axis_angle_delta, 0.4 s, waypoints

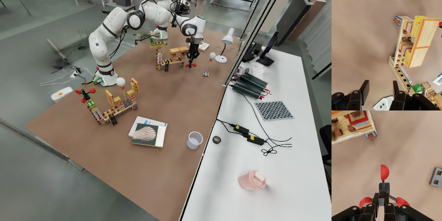R 603 -56 161, 1 -1 -100, 83 56 1, 14. L 306 158 323, -2 -56 -83, 77 -53 35, 45. Camera 865 -1173 860, -23 55 -80, 89 46 6

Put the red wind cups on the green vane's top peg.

right position: -11.2 -2.8 16.1; rotation: -0.06 0.16 0.99 8.2; gripper: 0.0
left position: 0.0 0.0 0.0; gripper: 4.5
